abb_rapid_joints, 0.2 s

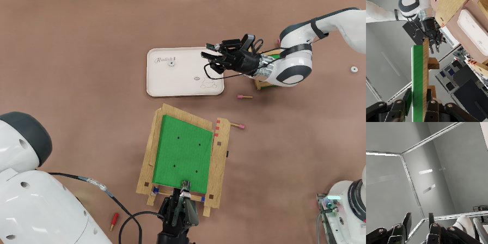R joints -17 45 42 -126 105 96 -64, 439 -56 263, 4 91 42, -29 41 -86, 27. L joints -70 29 -57 -125 88 55 -17, 18 27 320, 98 -17 4, 14 62 -77, 22. Camera -82 7 1034, 35 2 -94, -1 -100 -2
T_ROB_R: MoveAbsJ [-17.3,45.2,41.6,-125.6,105.5,96.4,-63.7], vmax, fine, tool0;
T_ROB_R: g_MoveTo 27.5;
T_ROB_L: MoveAbsJ [-69.7,29.4,-57.0,-124.7,87.5,55.3,-16.9], vmax, fine, tool0;
T_ROB_L: g_MoveTo 22.4;

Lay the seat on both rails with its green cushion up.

T_ROB_R: g_MoveTo 27.6;
T_ROB_L: MoveAbsJ [-70.0,29.7,-58.2,-126.4,86.0,56.6,-14.7], vmax, fine, tool0;
T_ROB_L: g_MoveTo 0.1;
